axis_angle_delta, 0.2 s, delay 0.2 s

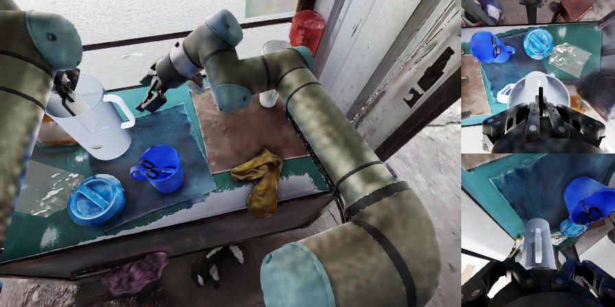R 616 225 1086, 0 77 -64, -100 0 0, 87. L 602 400 1114, 9 5 -99, -6 100 4, 11. Camera 150 -1 1607, 48 -2 -88, -3 -100 0

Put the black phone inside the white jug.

right position: 0.0 0.0 0.0; gripper: 8.8
left position: 1.1 0.8 -7.6; rotation: 0.39 0.92 0.07 5.3; gripper: 0.0
